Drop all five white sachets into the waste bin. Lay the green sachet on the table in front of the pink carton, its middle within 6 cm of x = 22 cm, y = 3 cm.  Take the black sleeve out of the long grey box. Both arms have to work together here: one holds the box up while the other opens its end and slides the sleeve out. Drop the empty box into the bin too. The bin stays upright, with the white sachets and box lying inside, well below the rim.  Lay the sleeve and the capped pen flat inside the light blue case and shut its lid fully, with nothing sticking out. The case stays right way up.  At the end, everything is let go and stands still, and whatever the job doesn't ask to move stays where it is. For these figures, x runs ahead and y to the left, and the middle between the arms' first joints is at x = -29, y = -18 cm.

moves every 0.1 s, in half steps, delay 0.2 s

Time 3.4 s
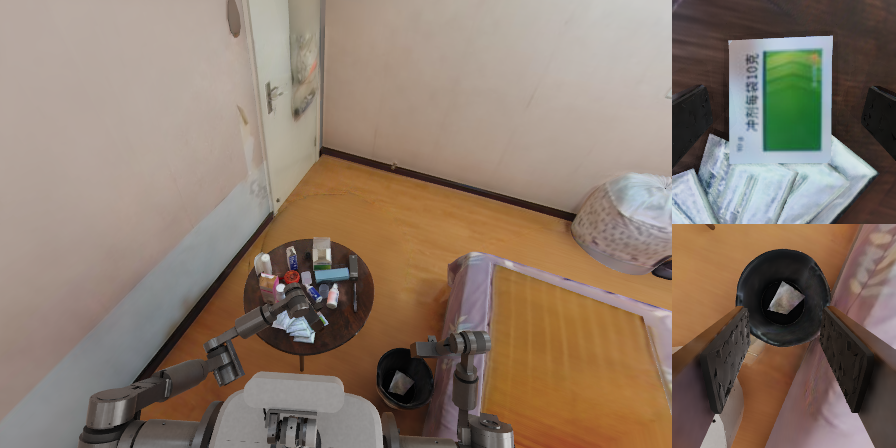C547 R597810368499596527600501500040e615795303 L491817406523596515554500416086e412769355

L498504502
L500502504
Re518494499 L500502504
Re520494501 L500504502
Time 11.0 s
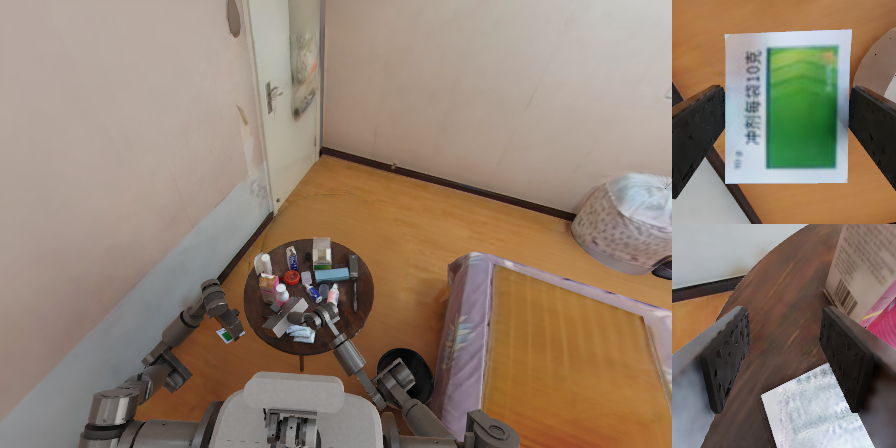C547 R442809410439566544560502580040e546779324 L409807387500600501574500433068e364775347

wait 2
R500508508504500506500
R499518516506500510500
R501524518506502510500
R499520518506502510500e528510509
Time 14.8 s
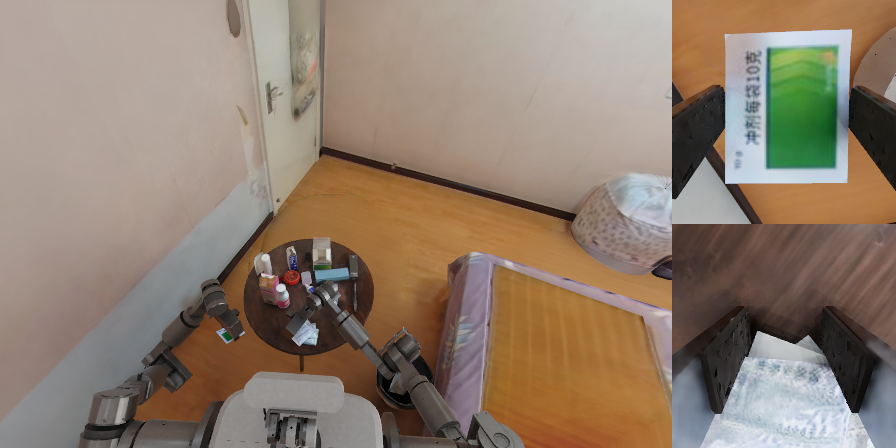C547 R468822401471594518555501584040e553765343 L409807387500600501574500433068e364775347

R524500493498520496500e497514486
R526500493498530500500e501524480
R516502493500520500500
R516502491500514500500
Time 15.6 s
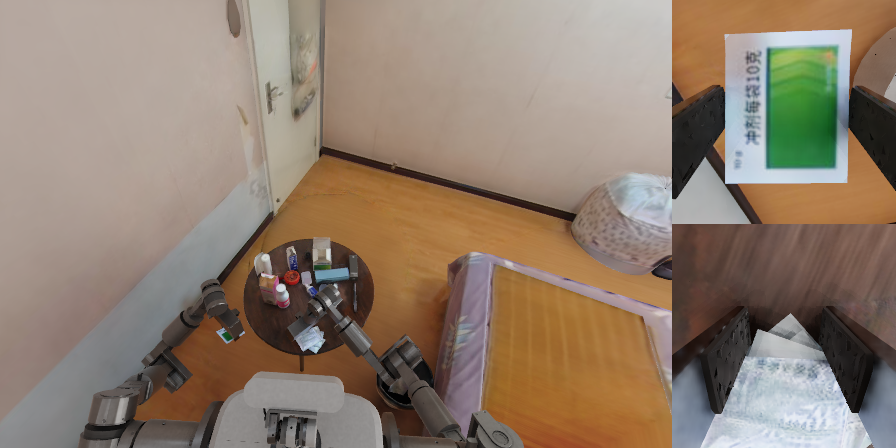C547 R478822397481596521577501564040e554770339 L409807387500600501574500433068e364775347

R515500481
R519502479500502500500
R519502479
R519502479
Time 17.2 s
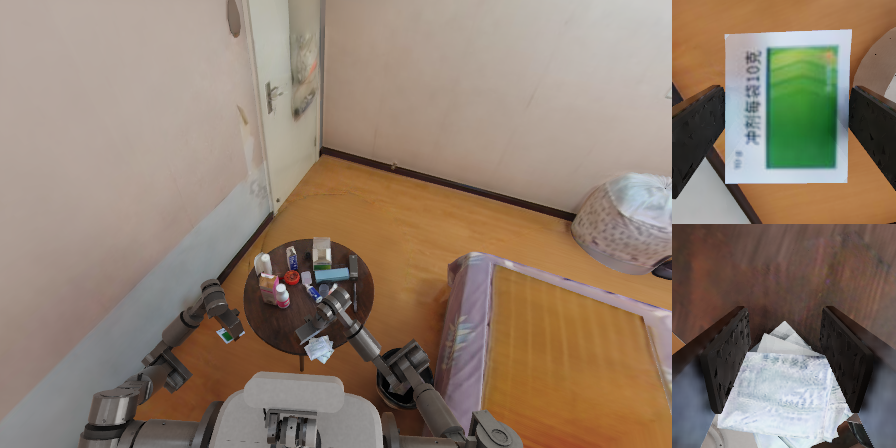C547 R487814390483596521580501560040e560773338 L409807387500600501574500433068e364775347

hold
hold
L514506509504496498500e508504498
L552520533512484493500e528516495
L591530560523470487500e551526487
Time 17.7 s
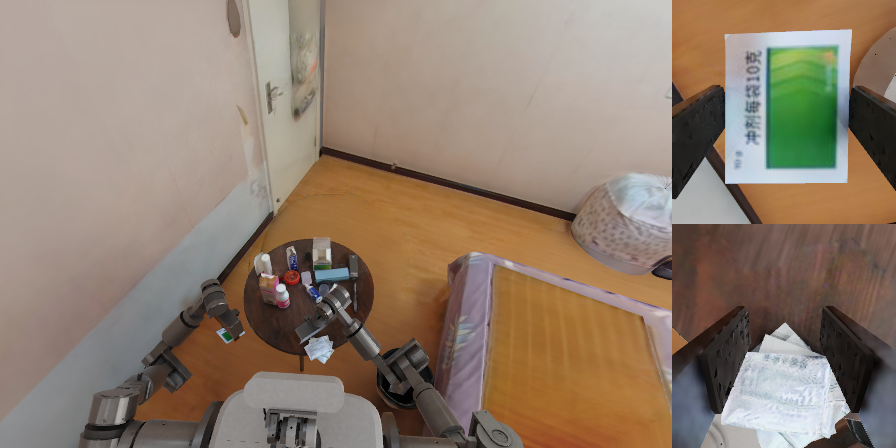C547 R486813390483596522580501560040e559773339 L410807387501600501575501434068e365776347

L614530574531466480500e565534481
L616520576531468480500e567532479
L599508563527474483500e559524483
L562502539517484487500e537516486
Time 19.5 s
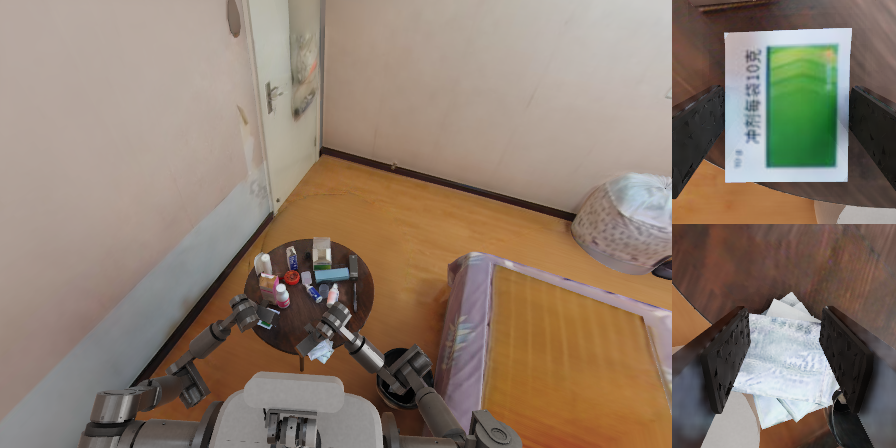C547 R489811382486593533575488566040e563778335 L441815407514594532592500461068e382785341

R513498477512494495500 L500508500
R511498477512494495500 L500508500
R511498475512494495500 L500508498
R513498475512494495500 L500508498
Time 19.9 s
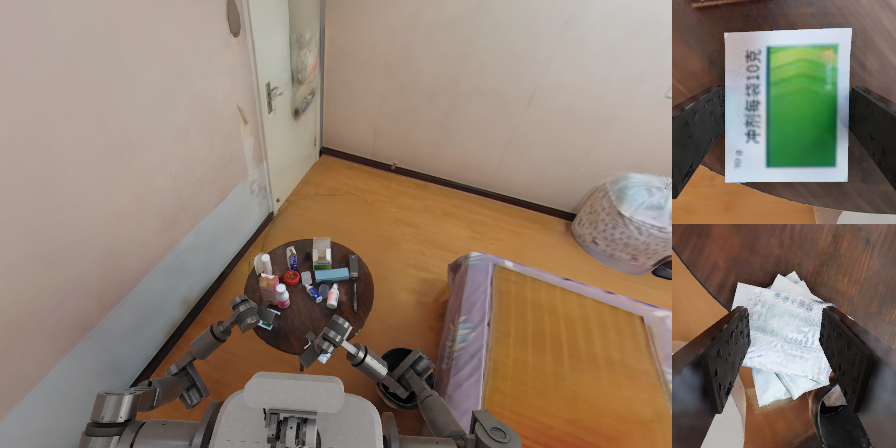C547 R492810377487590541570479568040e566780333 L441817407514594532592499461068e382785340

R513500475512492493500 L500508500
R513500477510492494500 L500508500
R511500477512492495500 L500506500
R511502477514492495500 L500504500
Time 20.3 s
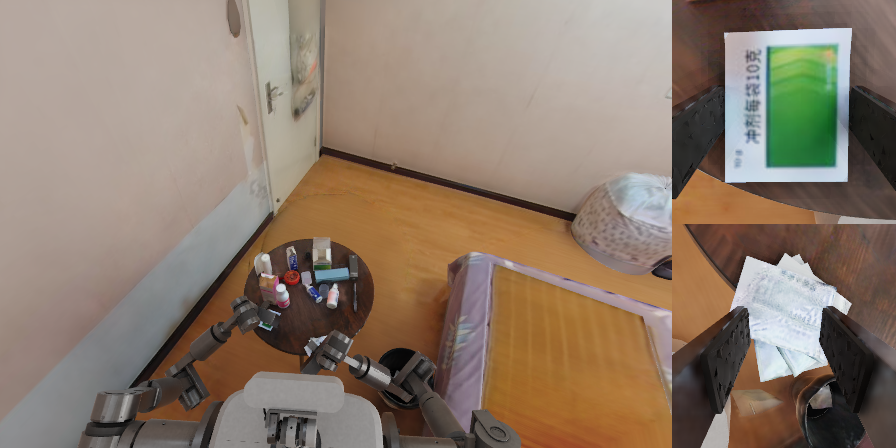C547 R495810372488587548566470569040e569783331 L442818407514594532592499462068e381786340

R513504477514492493500
R513504477516492493500 L500504500
R507502486508496496500e501520474
R504506492514492493500e504524468
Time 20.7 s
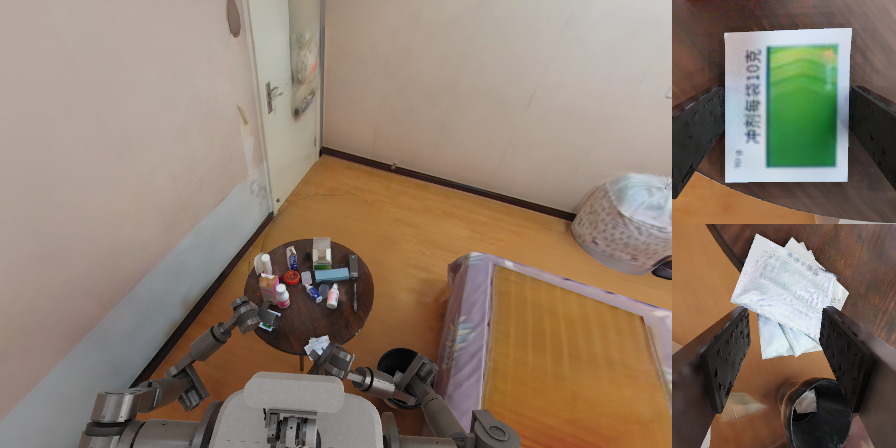C547 R497810367489582556560460570040e572785330 L442819407514594532592499462068e381786339

R504510492525486489500 L498504500
R504512492527482487506 L498506500
R504512494529482489506e528530461 L500506500
R504514494529482489506e531538444 L500502500500500500516
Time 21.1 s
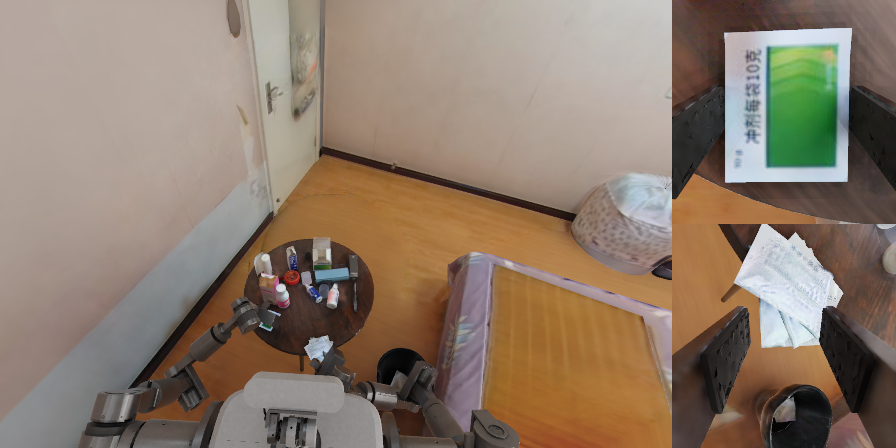C547 R498812364489574567551447567042e574789325 L441820407514594532592499461068e381786339

R504520492527484487500 L500500500500500500516
R504518494527484487505 L500502500500500500505
R504516492527484489500e544556372
R502518496527484489505e544546374 L500492500
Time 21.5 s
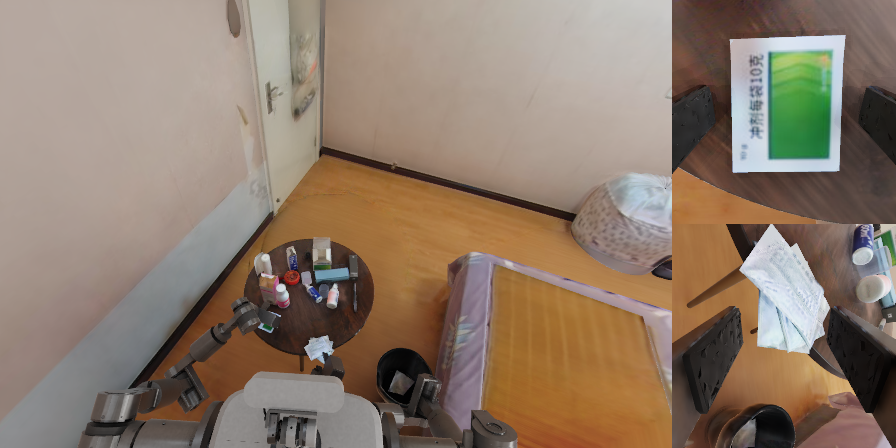C547 R499814364485558580537428559051e581796313 L441820407514594532592499462083e381786339

R502518496527484487500 L500486500
R500514504527484487500 L500486500
R495514510527482487500e536512426 L500484500
R493510516527482487495e531508440 L502484500
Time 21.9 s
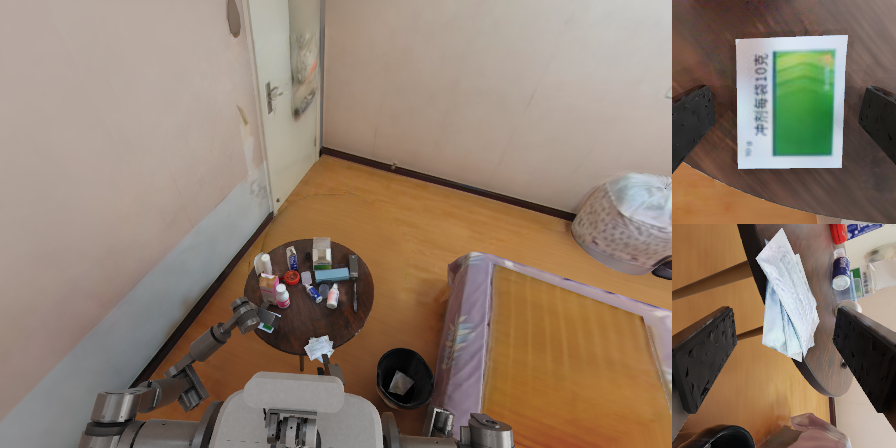C547 R499817364480543588524415547057e590804293 L441819407513594532592500462083e381786339

R493510520525484489495 L500484500
R495504514516492493500 L500490500
R495502514516492491493e506502470 L502492500
R491504518522486491495e512502465 L500488500
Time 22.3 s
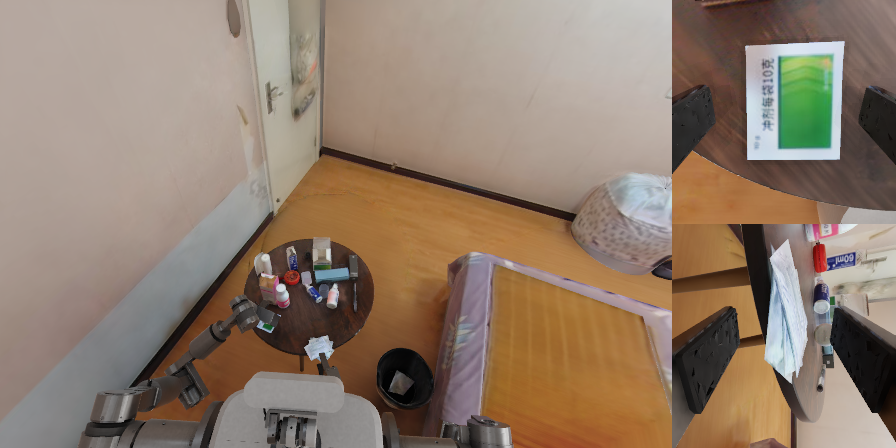C547 R498819368472526592510405530053e597805282 L440816407513594532592501461083e381785341

R493506512518490493500 L500490500
R495504514516492491495 L502492500
R491500516518488491495e505500484 L502492500
R493500516518488493500e503502472 L500490500
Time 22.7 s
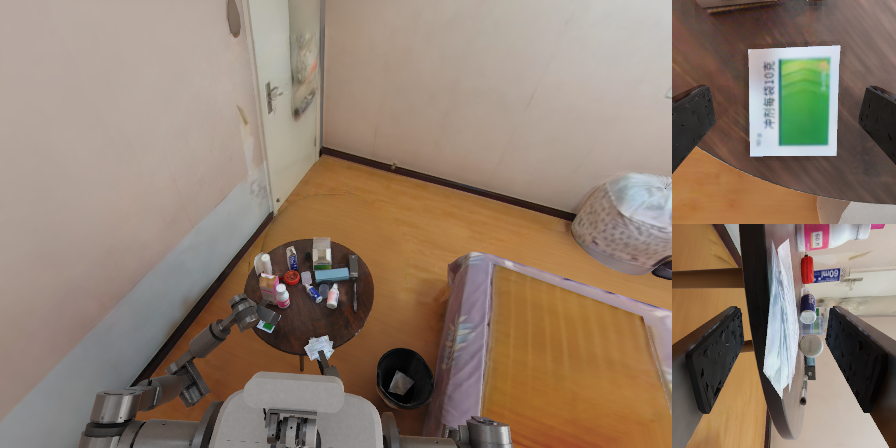C547 R496820371466515593503402517047e599805278 L440814407513594532592501461083e382784342

R496506508510494496500 L500494500
R498502502504498498495
R500498500502500500495e497502488
R500500500500500500490e495502488
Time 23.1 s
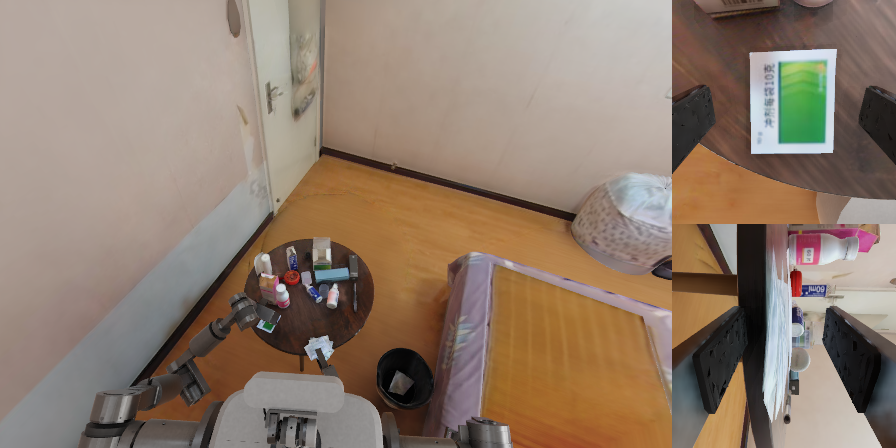C547 R494820374461508592498400508044e600805276 L440812407513594532592501461083e382784342

R500502498500500500490
R500500500500500500490
R498500500500500500490
R500500500500500500490
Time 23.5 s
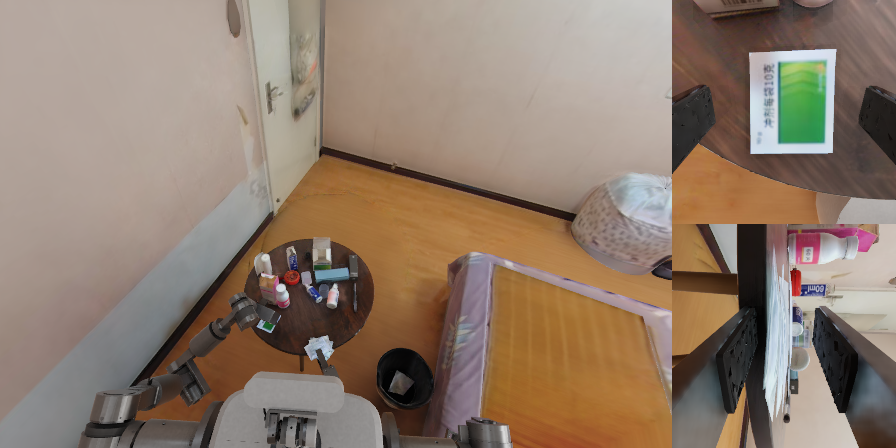C547 R495820374461507592498400507029e600806275 L440812407513594532592501461083e382784342

R500500500500500500490
R500500500500500500490
R500500500500500500492
R500500500500500500494
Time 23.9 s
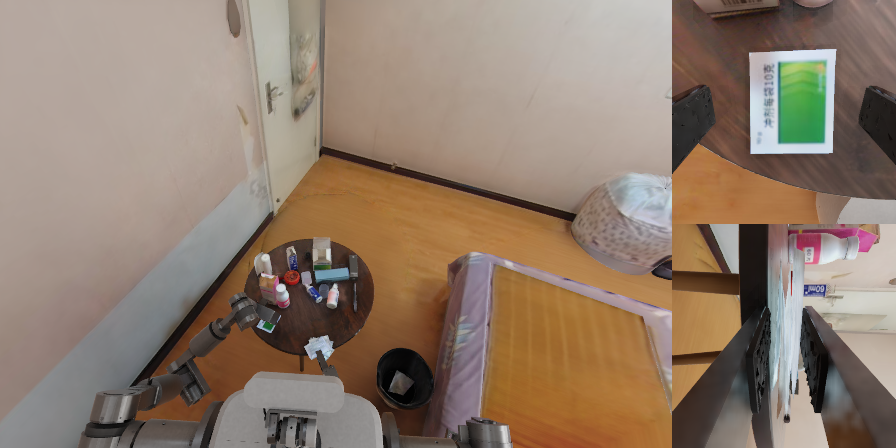C547 R495820374461507592498400507015e600806275 L440812407513594532592501461083e382784342

R500500500500500500494
R500500500500500500495
R500500500500500500505
hold
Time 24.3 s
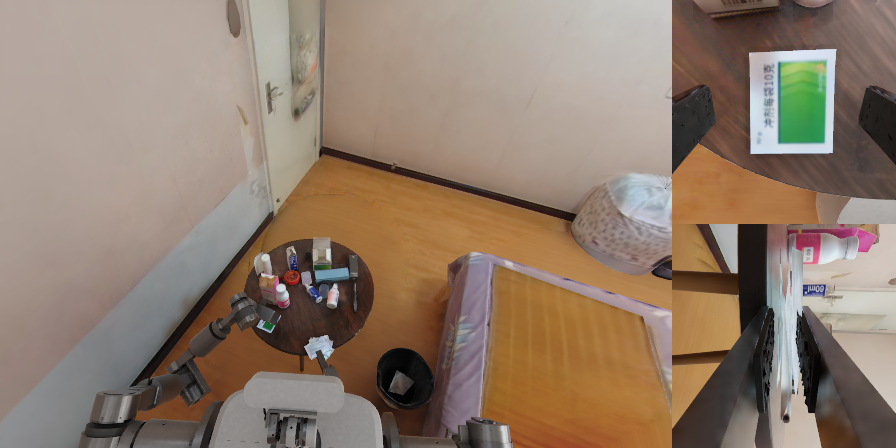C547 R495820374461507592498400507012e600806275 L440812407513594532592501461083e382784342

hold
R500494500
R500488500
R500488500e488502461
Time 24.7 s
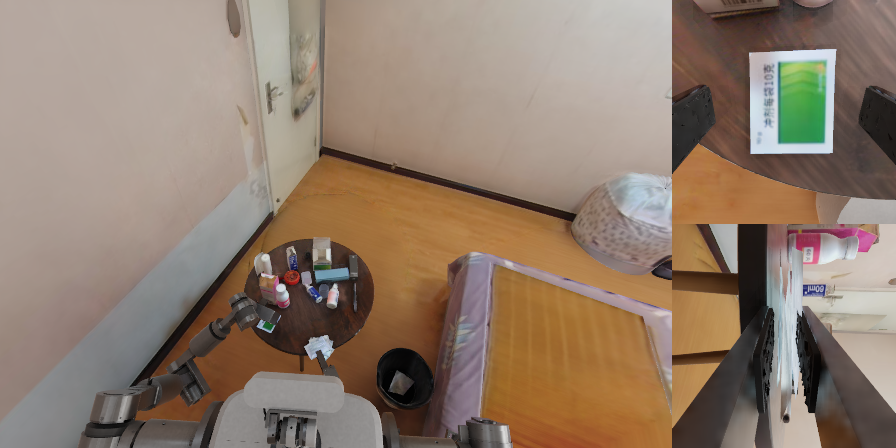C547 R495820374461507592498400507012e600806275 L440812407513594532592501461083e382784342

R500488500e481502449
R502492498
R500492500
R500492500e482500463
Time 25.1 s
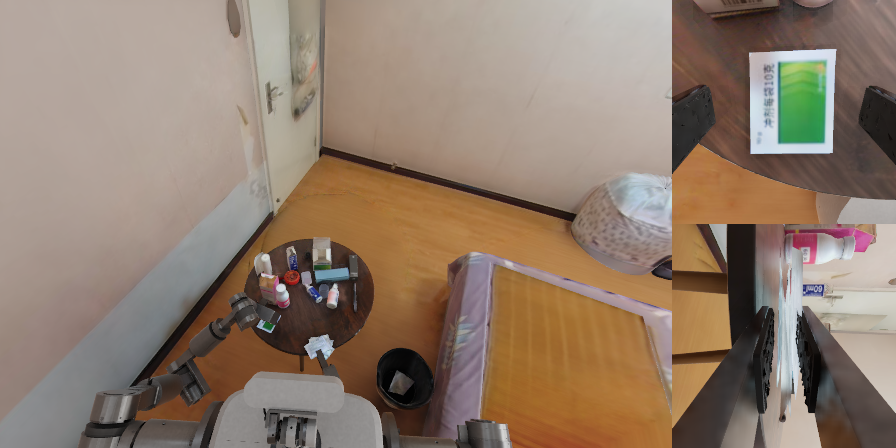C547 R495818374461508592497400507012e598806268 L440812407513594532592501461083e382784342

R500494500e478500453
R500498496
R500494500
R500494500
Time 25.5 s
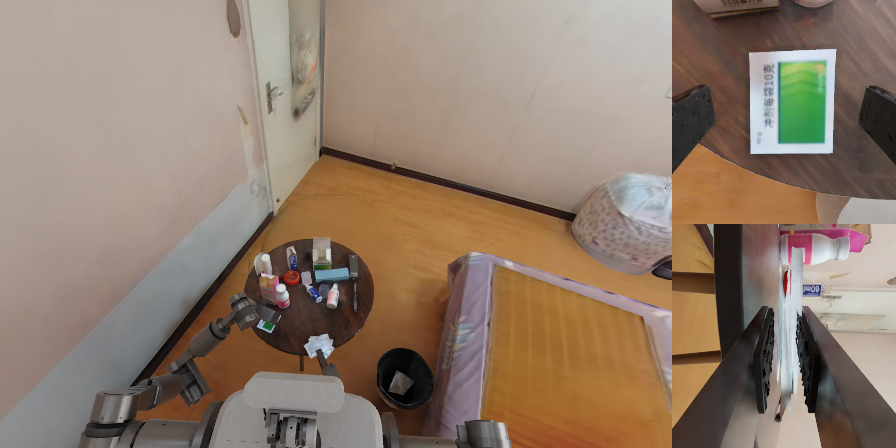C547 R495816374461508592498400507012e595806263 L440812407513594532592501461083e382784342

R500496500e487498475
R500496500e485498471
R500496498
R502496500
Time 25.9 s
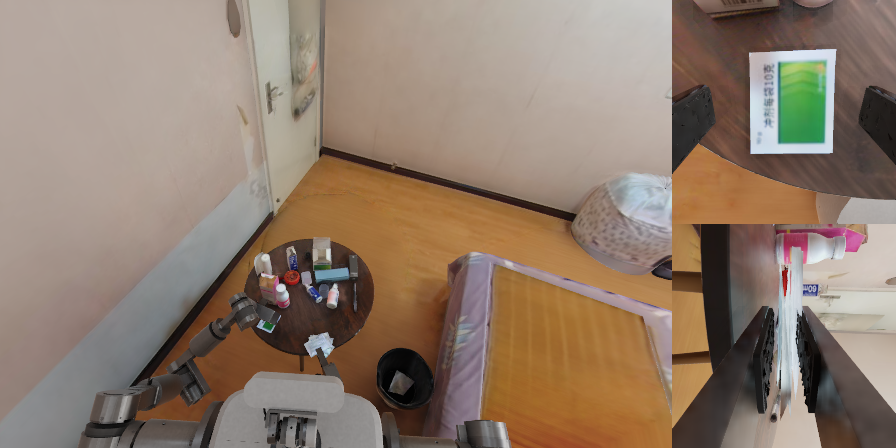C547 R495815374461507592498400507012e594806261 L440812407513594532592501461083e382784342

R500496500
R500496500
R500496500 Le508506494
R500496500e491498486 Le508506494
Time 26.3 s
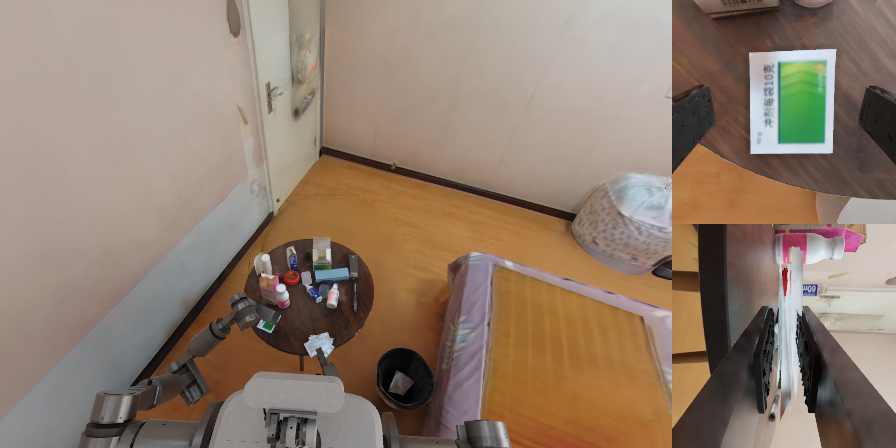C547 R495814374461507592497400507012e593806259 L440812407513594532592501461083e382784342

R500494500e491498486
hold
hold
hold
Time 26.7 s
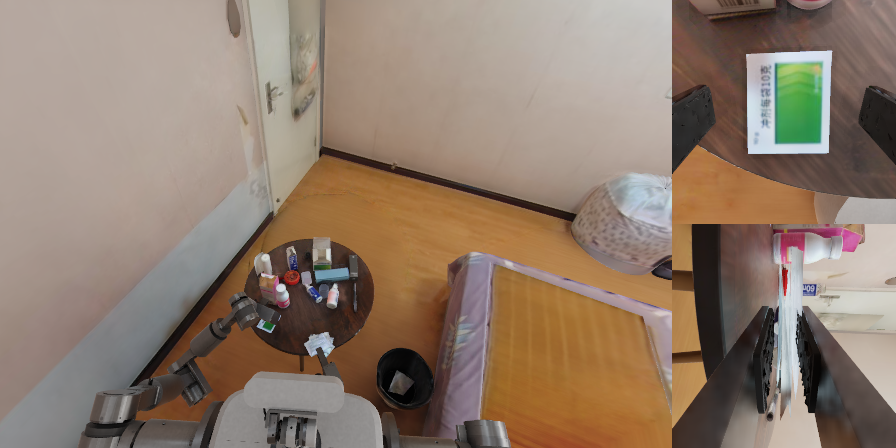C547 R495813374461507592497400507012e592805257 L441812407513594532592500461083e383784342

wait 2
R511496513498504502500e496500502
R544482546495518514500e486500507
R590466582489536529500e471502513
R633460603484550541500e457500518
R670462608481562557500e445500523
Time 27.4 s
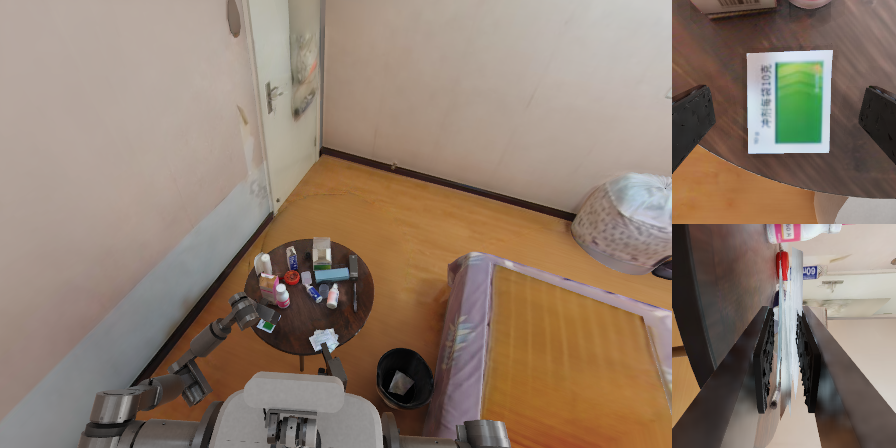C547 R502811381470508595506401510012e589805258 L441812407513594532592500461083e383784342

R699476594479572567500e435496527
R716496567478578573500e429494532
R714522531478580579500e430490534
R694546494480582583500e430486534
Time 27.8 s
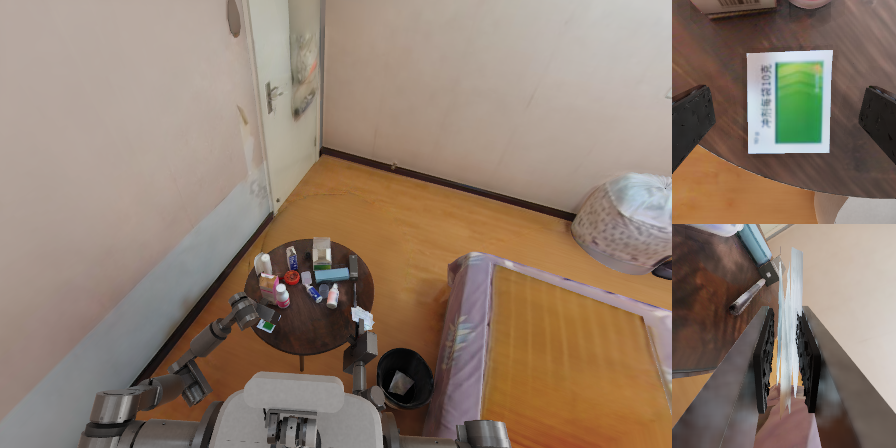C547 R542805402514519597554417509012e578805263 L441812407513594532592500461083e383784342

R662566462482580583500e432484533
R623578438482576579500e439482529
R586580424484570573500e445482529
R550574423485560563500e453482522
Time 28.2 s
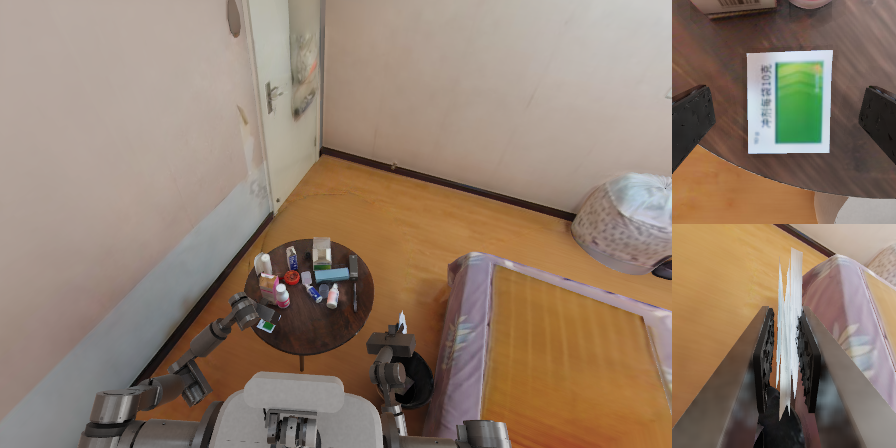C547 R581816398545553572588463471012e563802270 L441812407513594532592500461083e383784342

R525562431487548551500e461484518
R507544448492536538500e473488513
R501524470495520522500e484492507
R500508490498506508500e494498504
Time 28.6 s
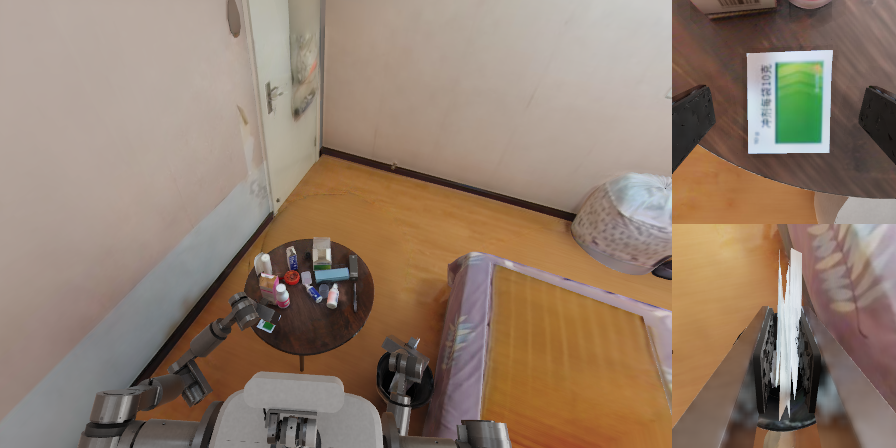C547 R592830384542577547579494439012e554799275 L441812407513594532592500461083e383784342

hold
hold
hold
hold
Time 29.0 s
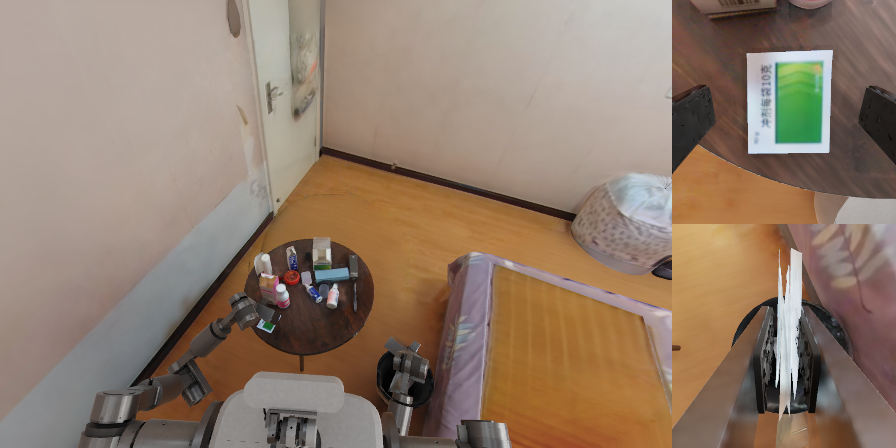C547 R592833380538582542574500432012e552798275 L441812407513594532592500461083e383784342

R500500500500500500540
R500500500500500500540
R500500500500500500524
hold
hold
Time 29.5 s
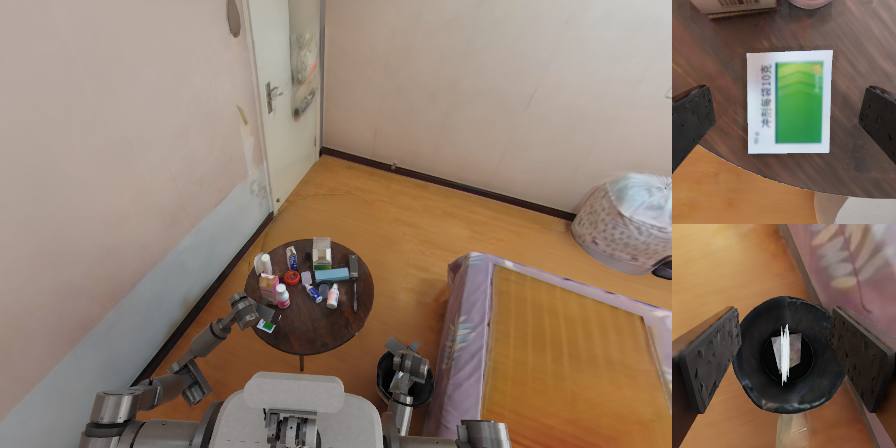C547 R592833380538582542574500432052e552798275 L441812407513594532592500461083e383784342

hold
hold
hold
hold
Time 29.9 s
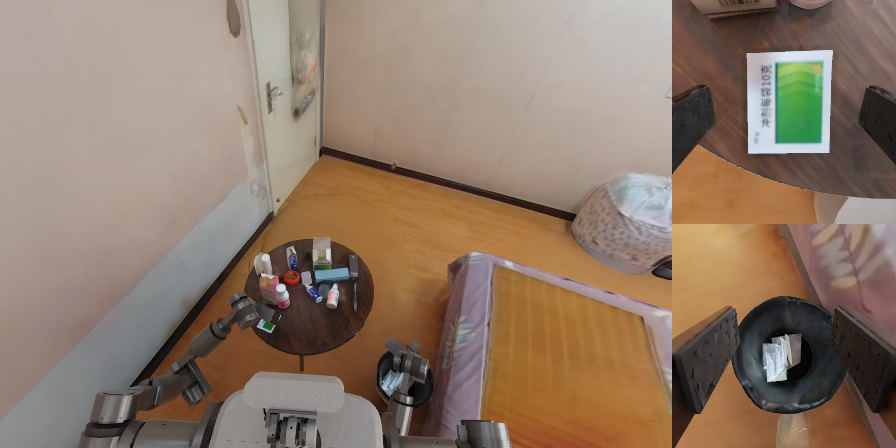C547 R592833380538582542574500432054e552798275 L441812407513594532592500461083e383784342

hold
hold
hold
R495498518e501498514
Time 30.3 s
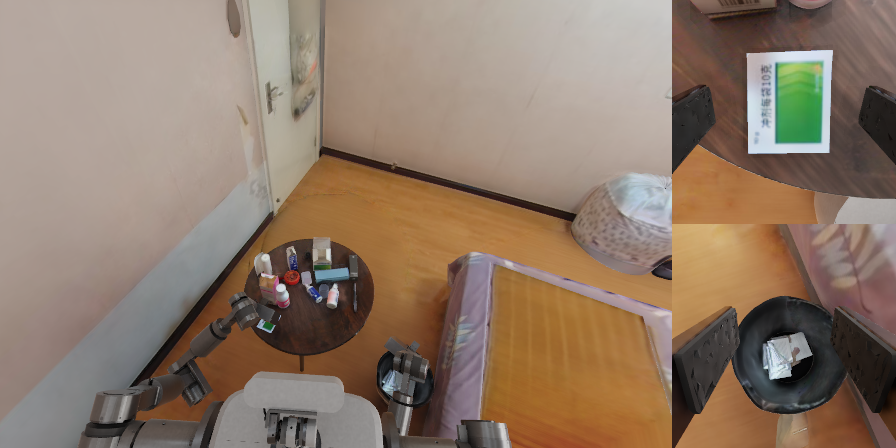C547 R592833380538582542574500432054e552798275 L441812407513594532592500461083e383784342

R479490565502492500500e502496550
R460476622506482500500e506490590
R446458667508476500500e512478624
R439436691510472500500e513462646
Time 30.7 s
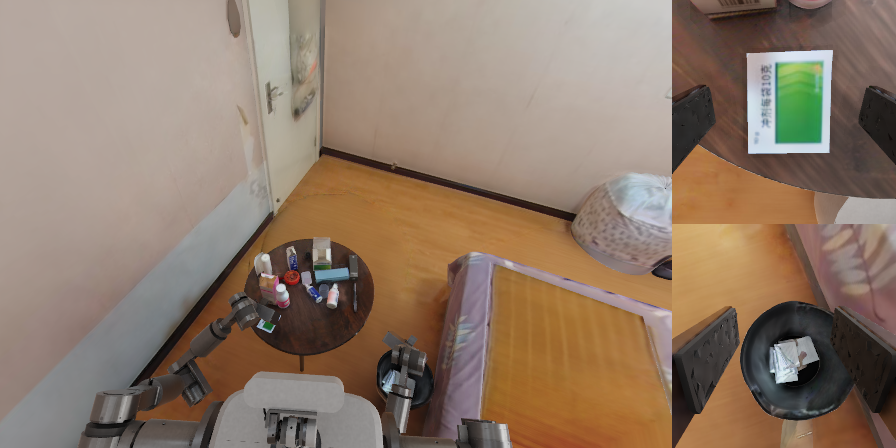C547 R590833386537582543575500434054e553798280 L441812407513594532592500461083e383784342

R438416693510472498500e513446650
R441406679510474496500e513436642
R448404655510476496500e512432622
R462418614508482496500e511440592
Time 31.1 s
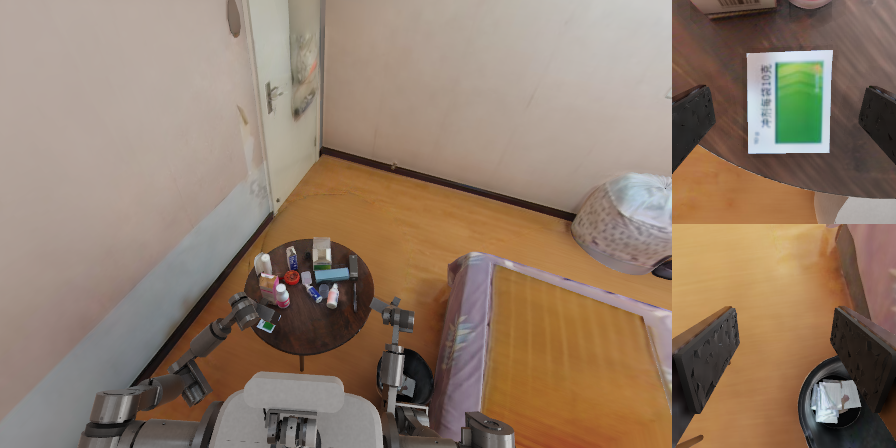C547 R575819429526579556588503453054e555789312 L441812407513594532592500461083e383784342

R477446567506490496500e507462554
R493476526e501484520
R500496504
hold
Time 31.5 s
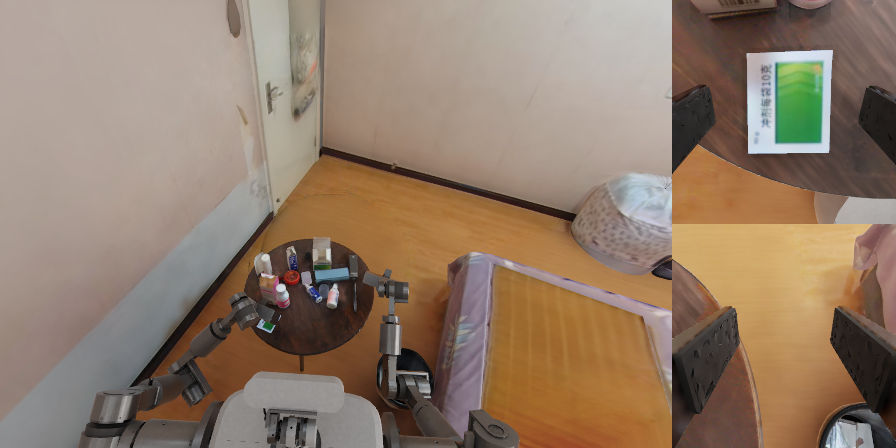C547 R567804450522575562593503464054e557778330 L441812407513594532592500461083e383784342

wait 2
R493500510500498500500e500494506
R472502535502490498500e499484516
R445504563504482498500e495472528
R424508582506476498500e494462538
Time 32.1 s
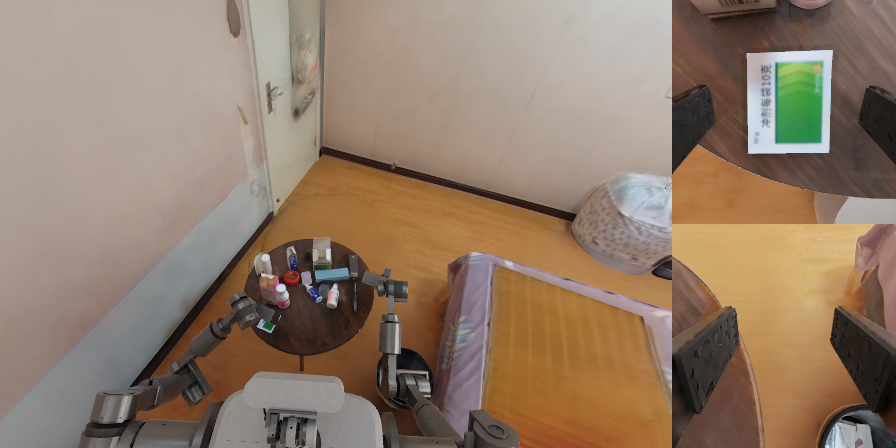C547 R566805452521575563594502466054e557777331 L441812407513594532592500461083e383784342

R408506589508472496500e492454542
R400506583510472496500e492450542
R401506571510474498500e492450540
R413504556506476500500e492452536
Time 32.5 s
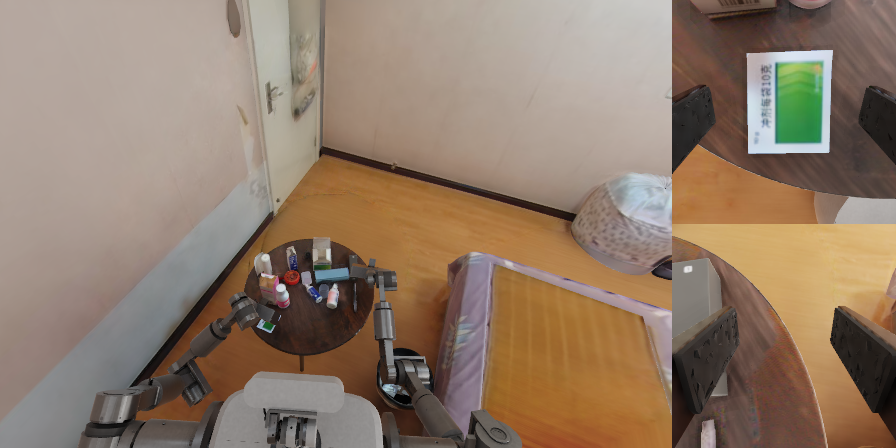C547 R549808469511571569599501484054e556769339 L441812407513594532592500461083e383784342

R432500539506482500500e493460528
R457500520504490500500e497478514
R484500507e498490506
hold
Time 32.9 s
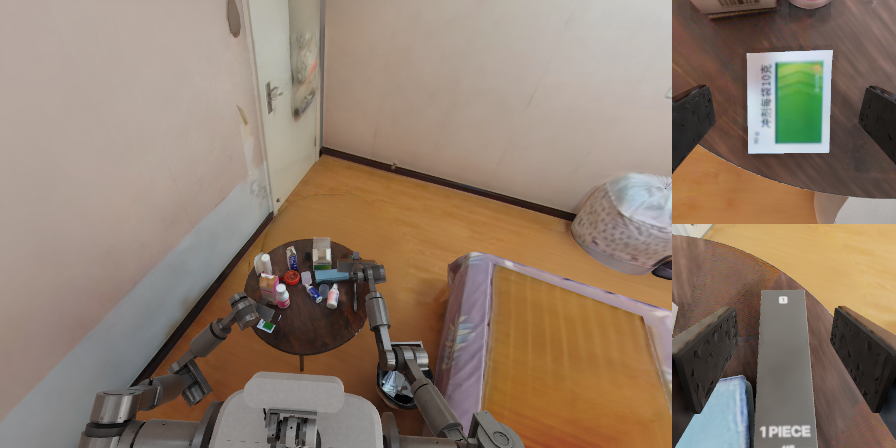C547 R533809479500568574600501499054e555761345 L441812407513594532592500461083e383784342

hold
hold
hold
R502510506 L500500500500500500492
R507520512 L500500500500502500492
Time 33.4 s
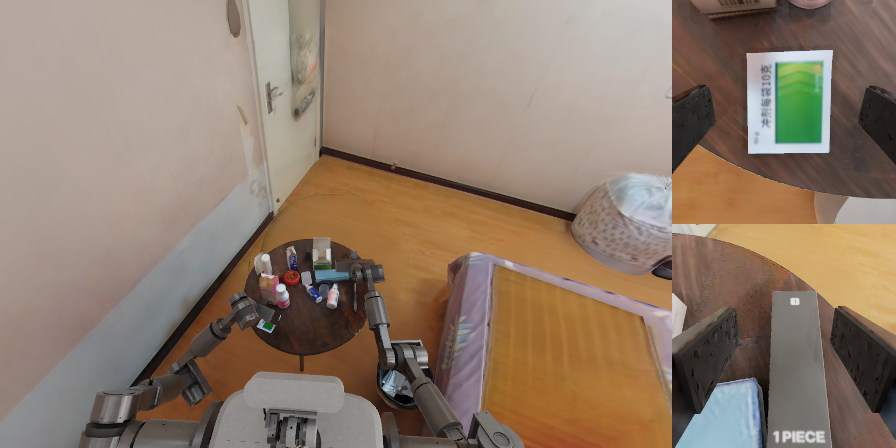C547 R531809480500568574600501500054e554759346 L441812407513594532592500461083e383784342

R509522514 L500498500500500500484
R509520514 L498500500500500500484
R506514510 L500500500500500500484
R504514506 L500500500500500500484
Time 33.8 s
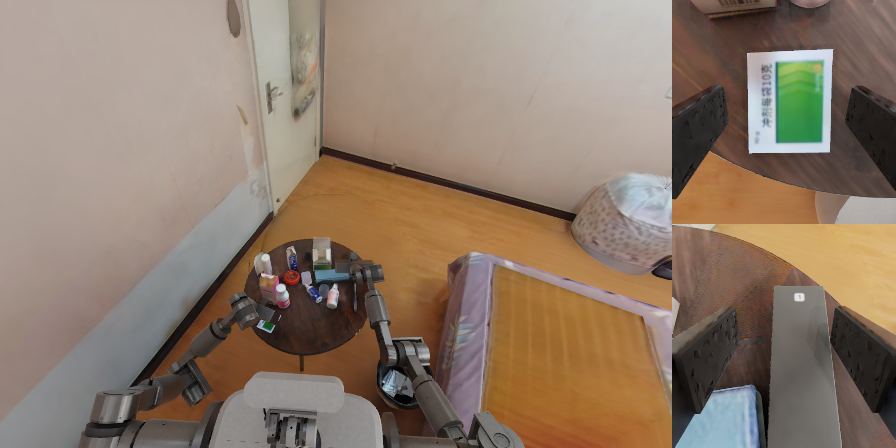C547 R531813482499568574600501501054e556757348 L441812407513594532592500461066e383784342

R502518504 L500500500500502500492
R502518502
R502520500
R502522498
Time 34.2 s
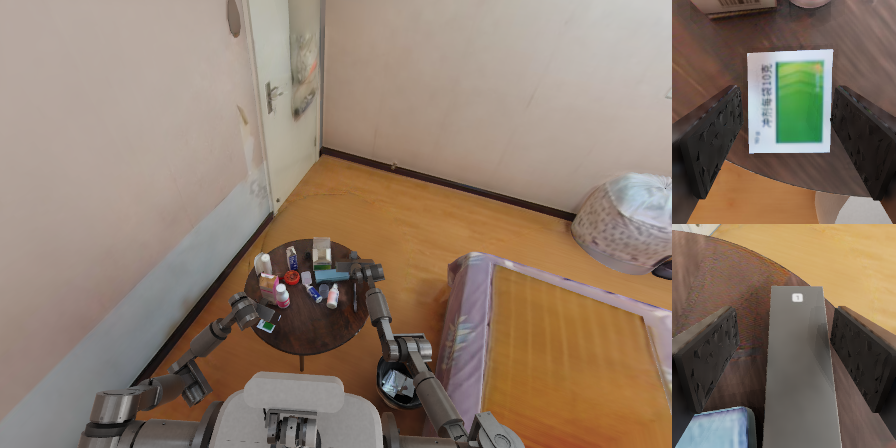C547 R532814484499567575600501501054e557755350 L441812407513594532592500461050e383784342

R502514502500502500500
R502512502
R500506502
R500502502500500500492
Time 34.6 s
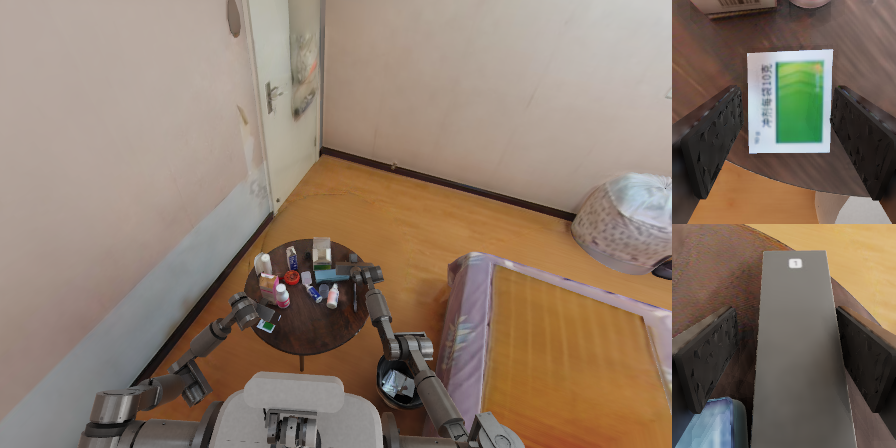C547 R532819483499568574600501500054e558754351 L441812407513594532592500461049e383784342

R500500500500500500492
R500500500500500500484
R500500500500500500484
R502500500500500500486
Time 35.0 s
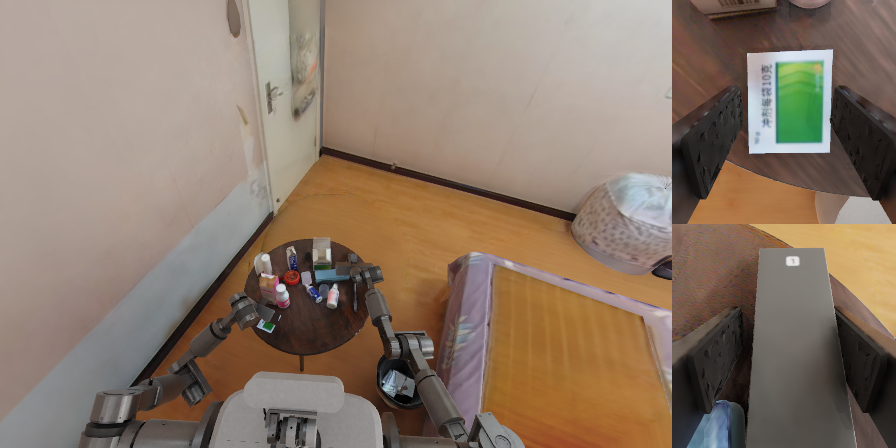C547 R532820484499568574600501500043e558753351 L441812407513594532592500461049e383784342

R500500500500500500487
R500500500500500500492
R500500500500500500492
R500500500500500500492
